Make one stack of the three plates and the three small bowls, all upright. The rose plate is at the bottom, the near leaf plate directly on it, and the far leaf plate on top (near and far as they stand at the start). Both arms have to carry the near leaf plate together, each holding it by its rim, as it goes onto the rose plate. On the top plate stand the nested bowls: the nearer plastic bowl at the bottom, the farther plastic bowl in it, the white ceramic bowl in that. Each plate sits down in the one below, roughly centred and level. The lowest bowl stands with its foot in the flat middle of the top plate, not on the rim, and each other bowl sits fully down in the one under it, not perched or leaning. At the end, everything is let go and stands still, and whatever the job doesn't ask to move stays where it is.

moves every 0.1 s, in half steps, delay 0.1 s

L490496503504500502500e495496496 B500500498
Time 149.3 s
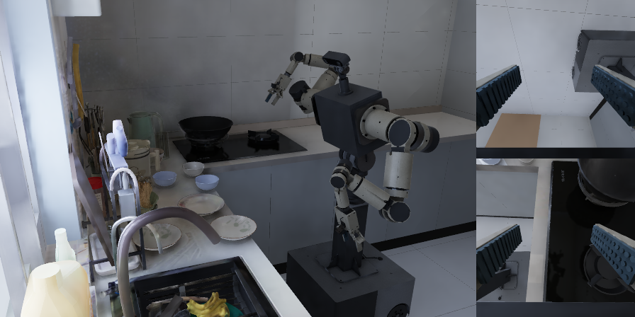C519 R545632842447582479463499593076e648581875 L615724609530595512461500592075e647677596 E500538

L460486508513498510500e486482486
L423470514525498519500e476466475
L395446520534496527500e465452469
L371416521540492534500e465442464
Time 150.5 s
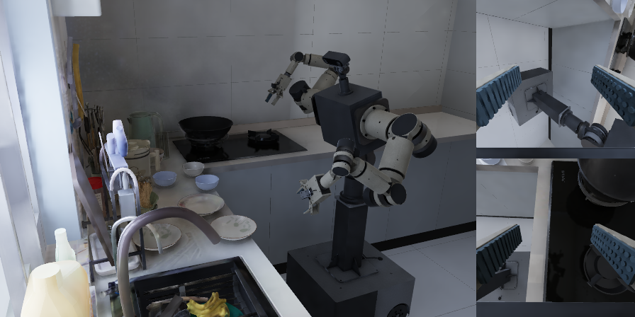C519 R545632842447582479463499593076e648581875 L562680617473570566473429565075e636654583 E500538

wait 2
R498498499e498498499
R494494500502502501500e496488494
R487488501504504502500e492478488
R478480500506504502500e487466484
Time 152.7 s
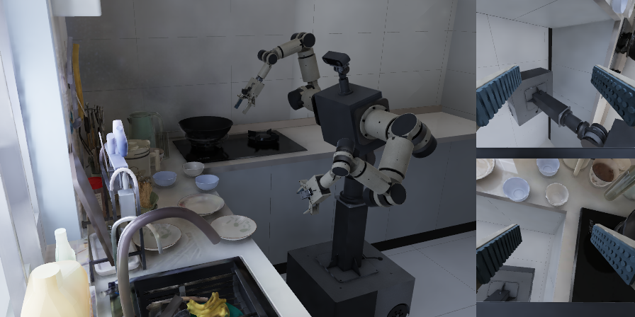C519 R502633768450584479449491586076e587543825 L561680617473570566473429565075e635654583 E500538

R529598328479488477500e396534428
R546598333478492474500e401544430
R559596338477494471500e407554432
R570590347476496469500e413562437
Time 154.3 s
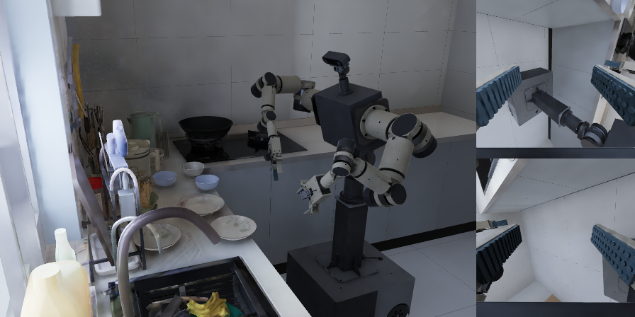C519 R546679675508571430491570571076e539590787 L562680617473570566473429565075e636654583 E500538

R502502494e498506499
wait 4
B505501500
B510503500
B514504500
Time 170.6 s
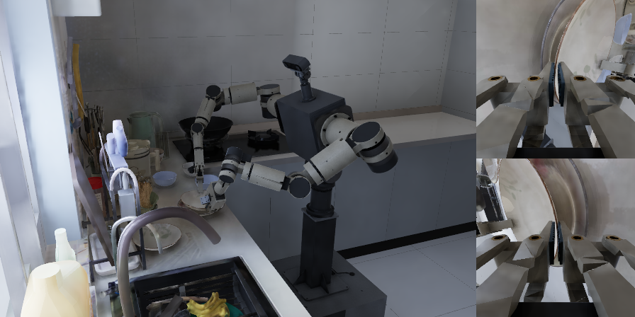C519 R459692671509571430491571570003e470604781 L469692632474570566474429565004e553647585 E500538

R499504502 L499502504
R499504502 L499502504
R499504504 L499502504
R499504504 L499504504
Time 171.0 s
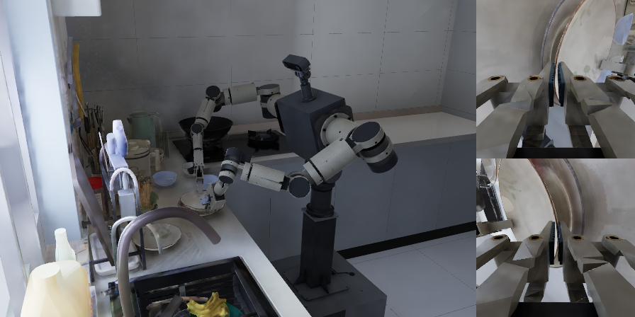C519 R459693672509571430491571570003e469605782 L469693633474571566473429565004e553646585 E500538

R497504501 L499504502
R497502501 L497502501
R499502502 L497502503
R499504502 L499502504
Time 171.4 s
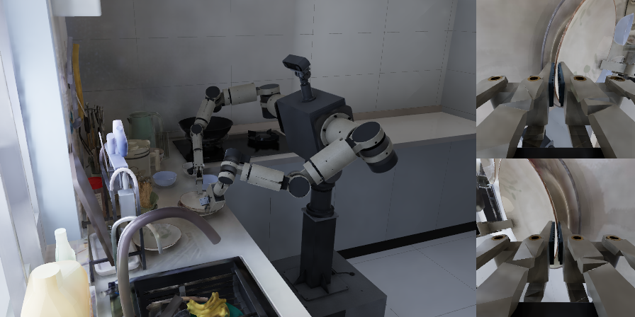C519 R458693672509571430491571570003e469606782 L469694633474571566474429565004e553646586 E500538

R499504502 L499502502
R499504504 L499502504
L499502504
hold
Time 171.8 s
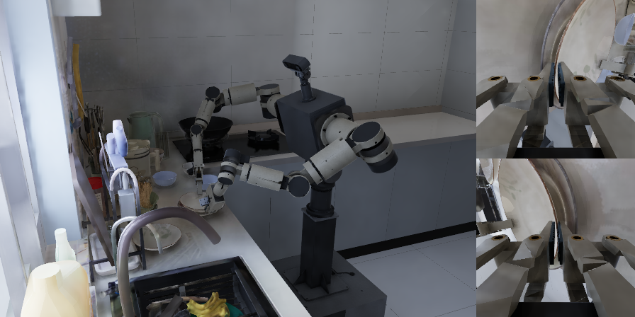C519 R458694673509571430491571570003e469606783 L468695634474571566474429565004e553646586 E500538

hold
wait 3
R501500503 L503500503
R503500503 L503500503
R503498503 L503500503
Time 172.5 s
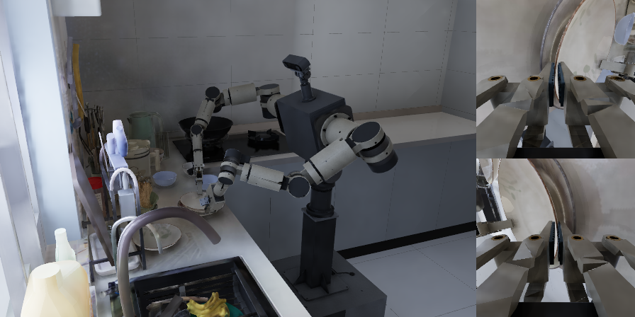C519 R458694673509571430491571570003e469606783 L469695634474571566474429565004e553647586 E500538

R503498503 L503500503
hold
hold
hold
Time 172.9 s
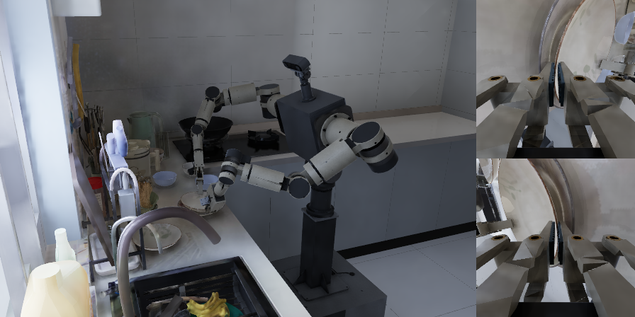C519 R459694673509571430491571570004e469606784 L469695635474570566474429565005e554647586 E500538

hold
R500498500500500500514 L499498502500500500514
R501498498500500500508 L499498502500500500507
R492480525500502500505 L506480474
R485462554 L514462445
R484446545 L508446454
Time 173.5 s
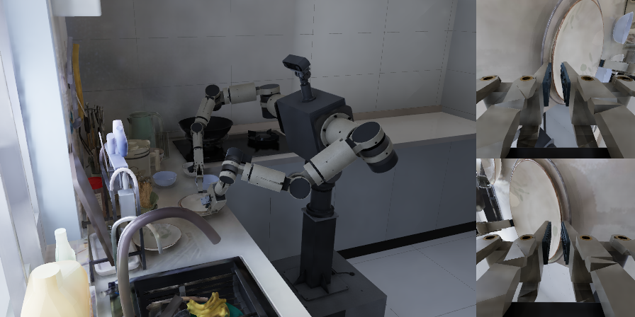C519 R457688680508571430491571570012e469601788 L471689628474570566474429565011e554646583 E500538

R490438530 L506438470
R494464515 L502464486
R497492503 L499490497
hold
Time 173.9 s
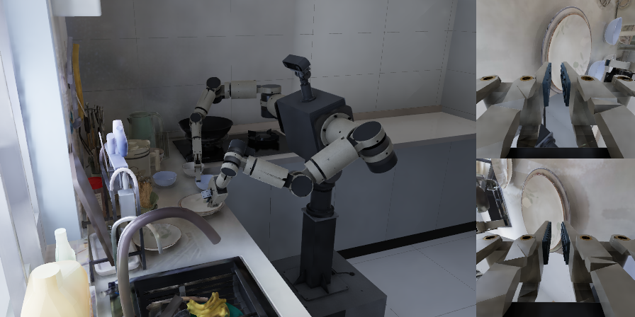C519 R456682683508571430491571570012e470596793 L472682625474570566474429566011e554644580 E500538

hold
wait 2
L491504490500492500500e503504499
L471514460499476497500e509516495
L452524427499458497500e515526489
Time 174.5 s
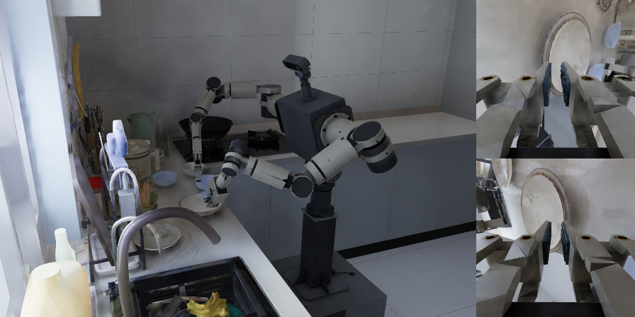C519 R456682683508571430491571570012e470596793 L468684621468571563467430563011e555646579 E500538

L441528396502444501500e526542484
L441528373504438501500e529546486
L451522366503436503500e529544486
L465514372502444505500e531542487
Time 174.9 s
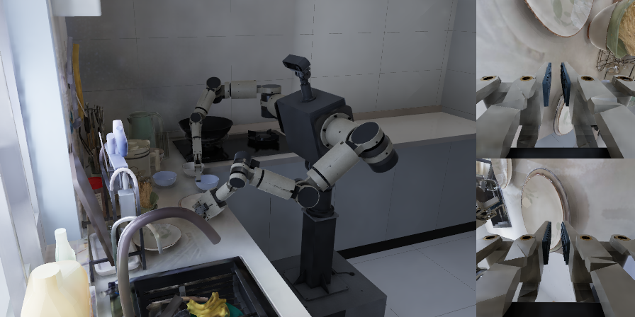C519 R456682683508571430491571570012e470596793 L455689594441569542443428540011e560653576 E500538

L480510395502456505500e525532491
L490504438502474505500e517520494
L497502480501492503500e505506498
L500502496
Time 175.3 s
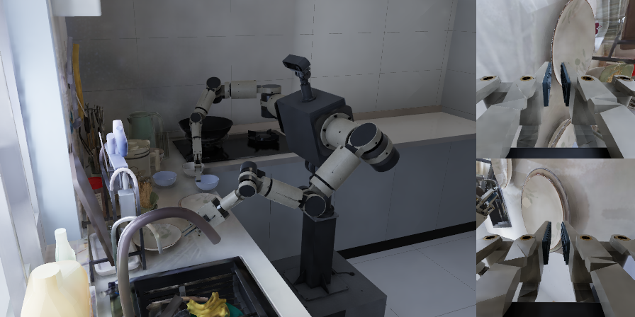C519 R456682683508571430491571570012e470596793 L452690579431567529439425526011e564659575 E500538

hold
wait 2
R509500506503500499500e503492497
R529504520512500498500e511468494
R545510544520502497500e524442488
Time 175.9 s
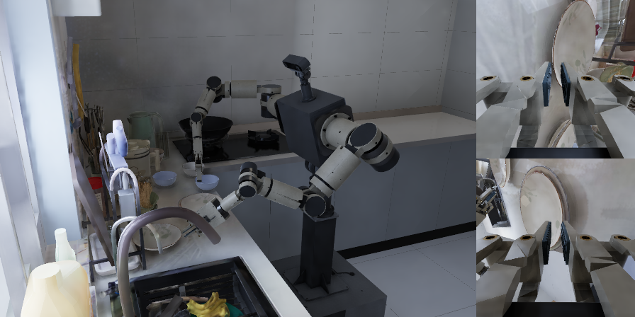C519 R461683686509575434493566575012e473589792 L452690579431567529439425526011e564659575 E500538

R548516573529508497500e539420490
R540522605535516499500e551410492
R524522628536522502500e560408496
R508516641536530502500e564416498
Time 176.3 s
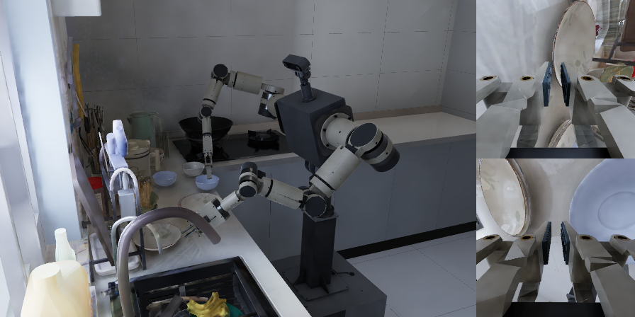C519 R468688707504588453503547588012e481575790 L452690579431567529439425526011e564659575 E500538

R495508634531532504500e561430503
R491500608524528505500e550448503
R493496566514518503500e531470504
R497498523504506502500e512490503
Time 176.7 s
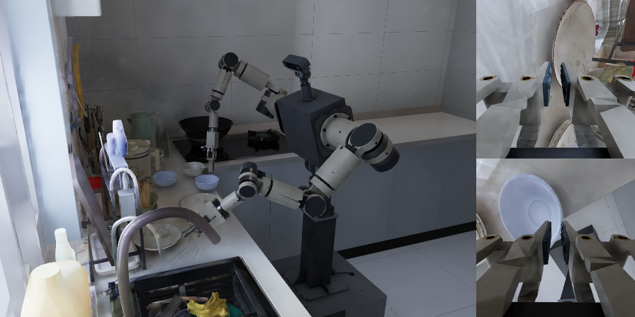C519 R467688730493595470521531593012e491563791 L452690579431567529439425526011e564659575 E500538

hold
hold
hold
hold
R499506497500500500514 L494506500500500500514
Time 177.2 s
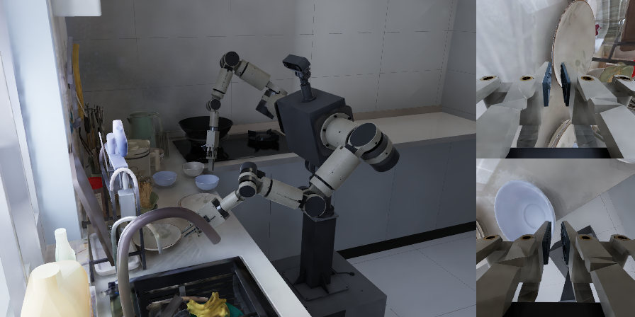C519 R467689731493595470522531593014e492563790 L452691579431567529439425526013e564659575 E500538

R496514494500500500514 L487514499500500500514
R499512493500500500509 L487512499500500500510
R500512496 L489510500
R498512495 L489512500
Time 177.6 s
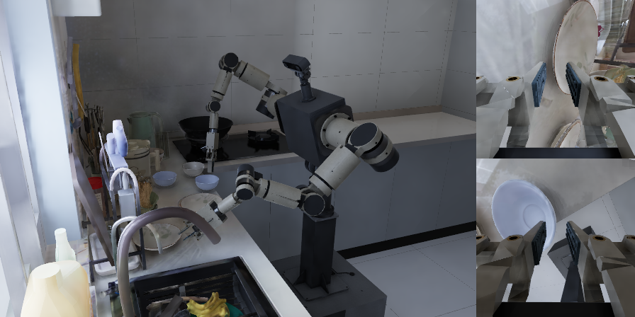C519 R467691730493595470522531593024e490564789 L449694579431567529439425526024e563657575 E500538

R500510496 L489510500
R500508496 L491508501
R500508496 L493508501
R499508497 L493506501
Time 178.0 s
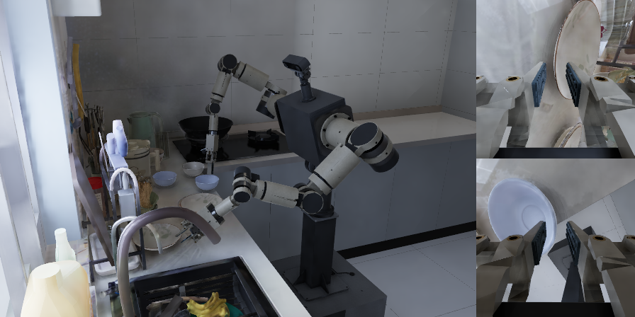C519 R466693729493595470522531593024e489566788 L447695579431567529439425526024e562656576 E500538

R499508497 L492506503
R499508497 L494506504
R501506498 L495504502
R501504498 L496504500
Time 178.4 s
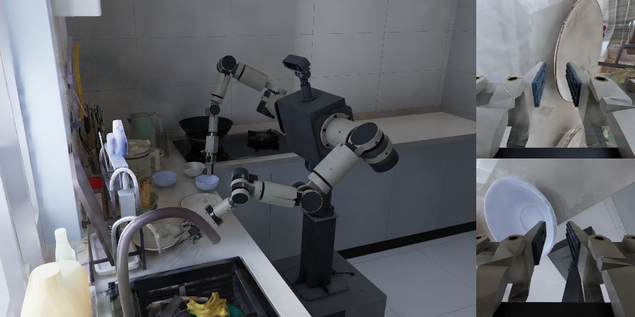C519 R466695728493595470522531593025e488567788 L446697579431567529439425526024e561655576 E500538

R501504498 L496504500
R501504498 L497502503
R499504497 L497502503
R499504497 L496502500e499492491
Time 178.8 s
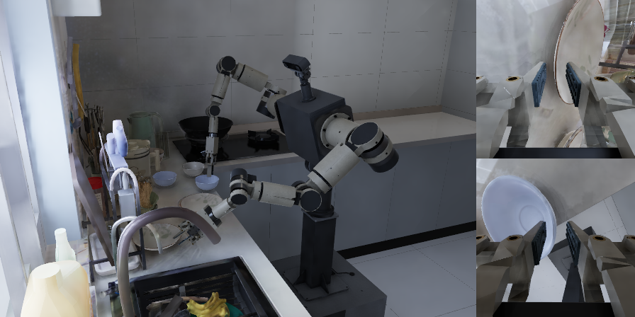C519 R466696728493595470522531593025e488568788 L445698580431567529439425526024e561654576 E500538

L497502501e499492491
R501502498 L498504499
R501504498 L497504501
R501504498 L497502501
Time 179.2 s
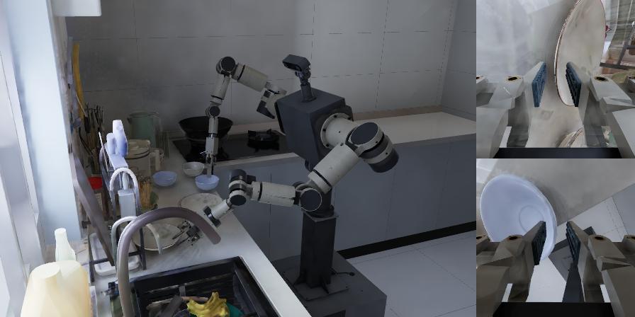C519 R466696728493595470522531593025e487568787 L444698580431567529439425526024e560653575 E500538

R501504498 L497502501
R498504499 L497502503
R498502499 L497502503
R501502498 L496502500
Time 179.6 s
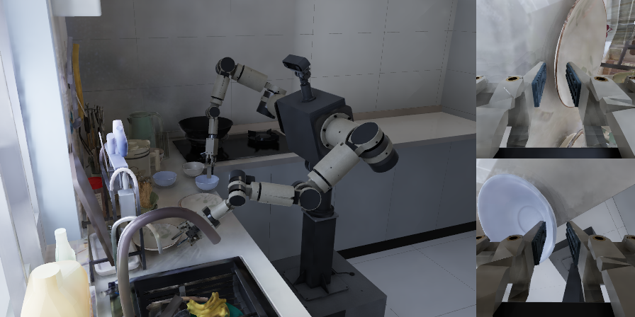C519 R466697728493595470522531593025e487569787 L444699580431567529439425526024e560653576 E500538

R501504498 L496502500
hold
hold
hold
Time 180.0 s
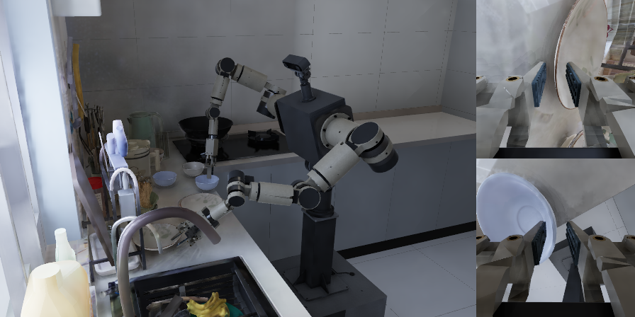C519 R466698727493595470522531593025e486569787 L443699580431567529439425526024e559652576 E500538

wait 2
R500500500500500500476 L500500500500500500476
R500500500500500500476 L500500500500500500476
R500500500500500500487 L500500500500500500486
hold
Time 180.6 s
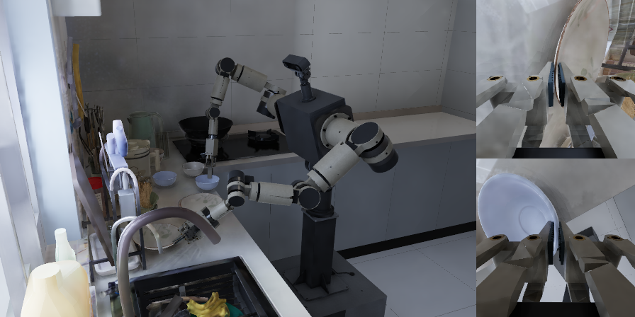C519 R466698727493595470522531593005e487569787 L443699580431567529439425526004e559652576 E500538

hold
hold
R500484500 L502484501
R500468500 L502468501
R498454499 L519454507
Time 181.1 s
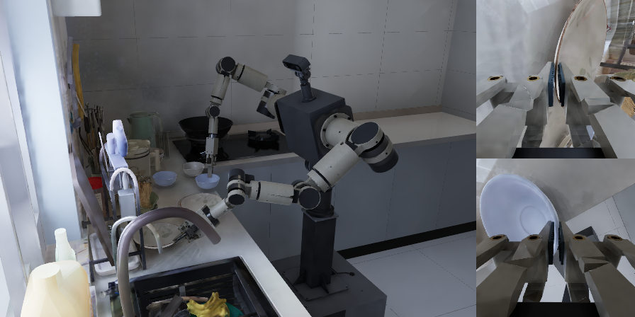C519 R466693727493595470522531593005e490566787 L445695581432567529438426526004e561655576 E500538

R498446499 L535444514
R498448499 L552450521
R498452499 L565452526
R496452500 L567454527
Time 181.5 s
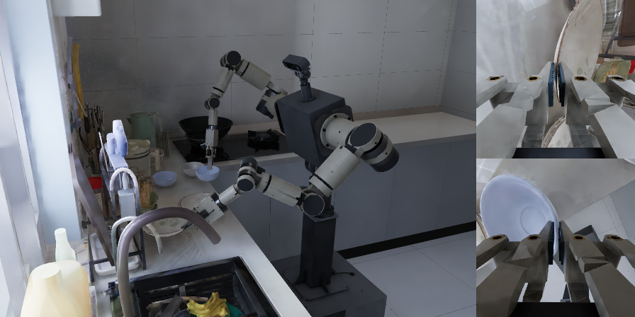C519 R466682727493595470522531593005e496559789 L457683586432567529438426526004e565661576 E500538

R496452500 L567454527
R498454499 L567454527
R498454499 L565454526
R498472499 L535474514
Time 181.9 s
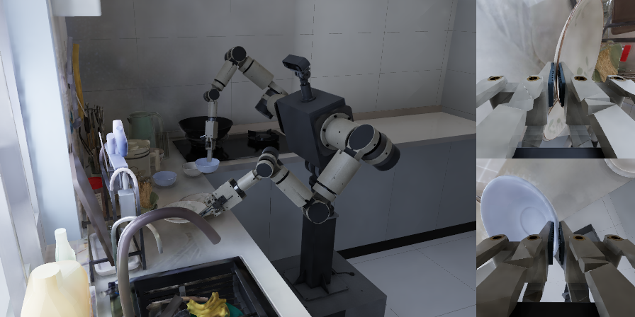C519 R466673727493595470522531593005e501555790 L470674591432567529438426526004e568666576 E500538

R498494499 L506494502
hold
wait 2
L498512558501514496496e491500516
L505538685504544491496e475500550
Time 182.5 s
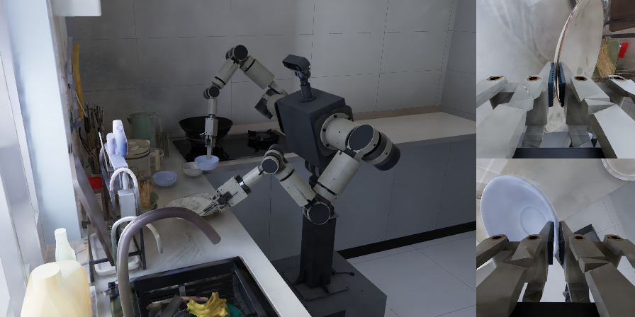C519 R466672727493595470521531593005e502554790 L472677603436568537440427532004e567667581 E500538

L524546765504564491496e467502575
L534530708503550493496e477500562
L516510582502520496496e491500527
L502500512
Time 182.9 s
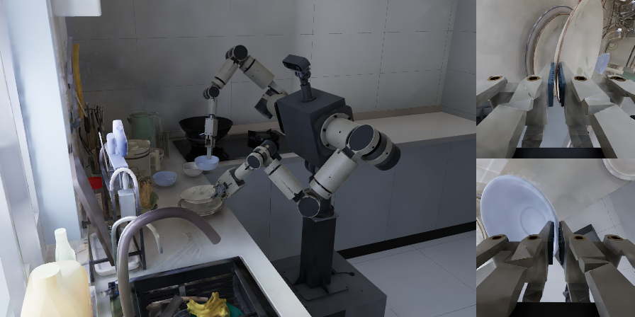C519 R466672727493595470522531593005e502554790 L476682637453570554448429546004e564667589 E500538

hold
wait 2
L500508500
L500516500
L502516501
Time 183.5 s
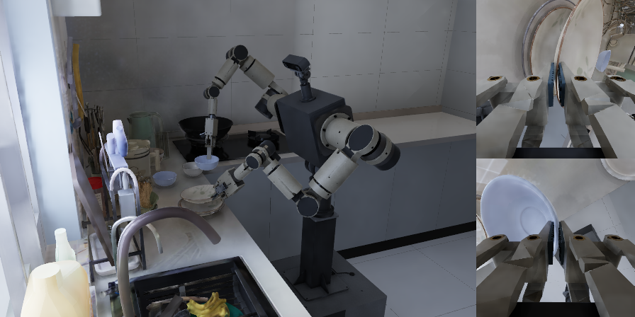C519 R466672727493595470522531593005e503554790 L475684637452570554448428546004e564667590 E500538

L502514501
L500514500
L500514500
L500512500
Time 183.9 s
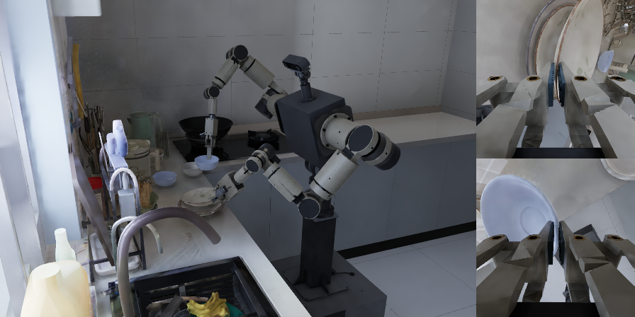C519 R466672727493595470522531593005e503554790 L476687637453570554448428546004e565669590 E500538

L500510500
L501510498
L501508498
L500508500
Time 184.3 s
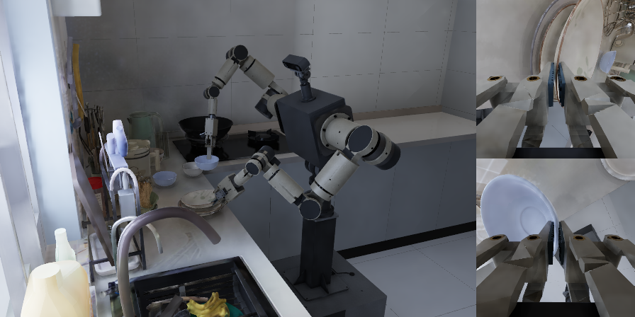C519 R466672727493595470522531593005e503554790 L476689637453570554448429546004e566670590 E500538

L500508500
L502506501
L500504500
L500504500e506502490
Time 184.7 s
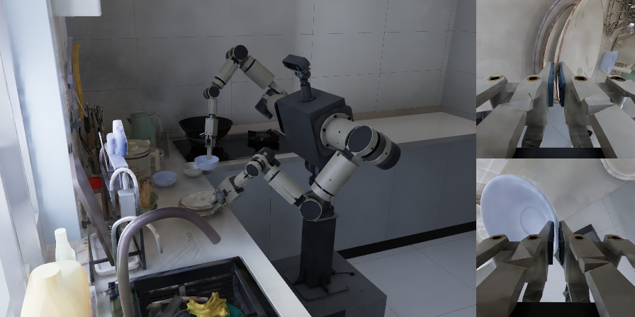C519 R466672727493595470522531593005e503554790 L476690637453570554448429546005e566671590 E500538

L500504500e506504490
L501504498
L500504500
L500504500
